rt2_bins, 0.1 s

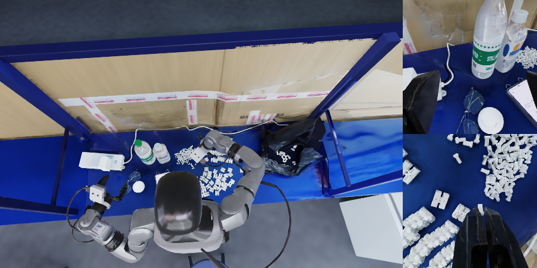R 303 -56 60, 4 30 -95, 69 68 24, 4. L 163 281 181, 89 -36 -29, -37 -93 4, 80. Camera -34 -40 1026, 40 -2 -91, -7 -100 0

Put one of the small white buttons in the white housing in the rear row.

0 129 126 127 115 120 148 255 128 128 128 128 128 128 0
